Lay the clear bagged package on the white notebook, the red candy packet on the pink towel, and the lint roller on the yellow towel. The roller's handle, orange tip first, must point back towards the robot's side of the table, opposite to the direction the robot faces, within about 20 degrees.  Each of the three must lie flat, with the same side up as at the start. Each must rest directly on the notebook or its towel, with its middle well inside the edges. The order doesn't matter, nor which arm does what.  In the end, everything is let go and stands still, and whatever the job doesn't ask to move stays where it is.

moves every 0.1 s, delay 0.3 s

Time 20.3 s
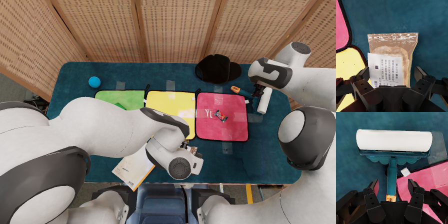C570 R619699353500600501462501408057e583574258 L518712271510596525466527410085e445563252

L501511497
L500509496
L500508495
L499507495
L499507496
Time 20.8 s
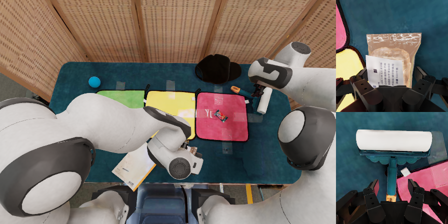C570 R619699353500600501462501408057e583574258 L519715272510596525466527410085e446565256

L499505496498500501491
L499503496498500501491
L499503496498500501460
L499502496499500501460
L498502495498500501460e505499497
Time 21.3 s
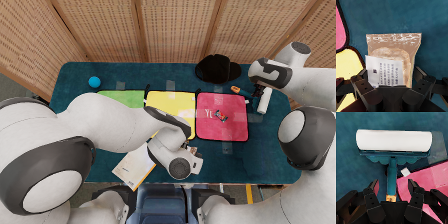C570 R619699353500600501462501408057e583574258 L519715271510596525466527410079e446565256

L498502495498500501460
L498502495498500501460
L498502495
L498502495
L498502495
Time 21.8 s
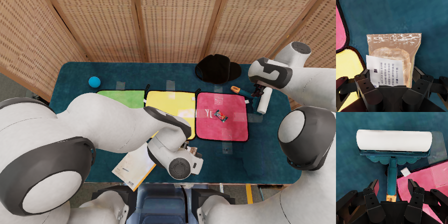C570 R619698353500600501462501408057e583574258 L519715271510596525466527410074e446565256

L498502495
L498502496
L498502495
L498502495
L498502495
L498502495
L498502496
L498502495
L498502496
L498495495
L498487495
L494474495499488501490
L490461495499477501490
L478456496501469501490
L465456498503465502490
L452464499504463502490
L443472500505461502490
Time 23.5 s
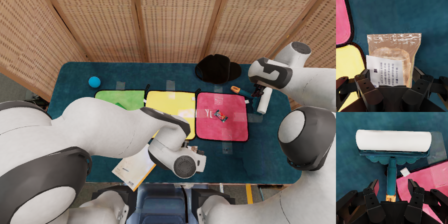C570 R619698353500600501462501408057e583574258 L520710270506597522482523404074e446562249

L438479503507460502490e517483382
L437482505508458502490e509491397
L441483506509459500490
L445485506508460500490
L448489505507459500490
